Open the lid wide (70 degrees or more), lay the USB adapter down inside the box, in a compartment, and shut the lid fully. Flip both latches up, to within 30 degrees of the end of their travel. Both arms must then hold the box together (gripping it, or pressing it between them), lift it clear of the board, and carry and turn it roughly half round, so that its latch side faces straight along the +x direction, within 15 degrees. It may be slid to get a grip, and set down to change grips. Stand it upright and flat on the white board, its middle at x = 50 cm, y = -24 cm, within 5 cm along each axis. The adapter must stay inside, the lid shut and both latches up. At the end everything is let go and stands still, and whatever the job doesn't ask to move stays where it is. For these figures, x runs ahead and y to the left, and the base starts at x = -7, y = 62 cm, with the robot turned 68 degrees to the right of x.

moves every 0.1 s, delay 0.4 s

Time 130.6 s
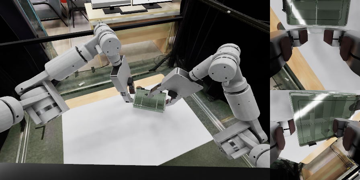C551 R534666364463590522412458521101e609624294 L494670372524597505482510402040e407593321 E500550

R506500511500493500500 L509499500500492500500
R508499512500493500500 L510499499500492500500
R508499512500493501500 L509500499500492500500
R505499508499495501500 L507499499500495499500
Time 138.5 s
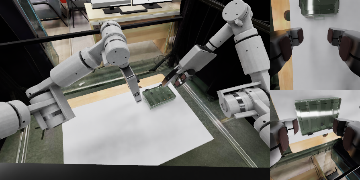C551 R556655385456590499414458471101e610594314 L500660367519597517537509407076e416595318 E500550

hold
hold
hold
hold
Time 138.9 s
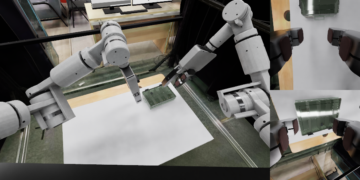C551 R556655385456590499414458471101e610594314 L500660367519597517537509407076e416595318 E500550

hold
hold
hold
hold
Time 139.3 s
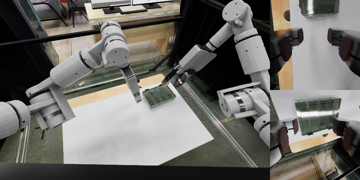C551 R556655385456590499414458471101e610594314 L500660367519597517537509407076e416595318 E500550

hold
hold
hold
hold
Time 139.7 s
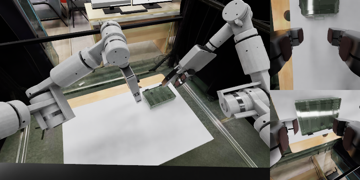C551 R556655385456590499414458471101e610594314 L500660367519597517537509407076e416595318 E500550

hold
hold
hold
hold
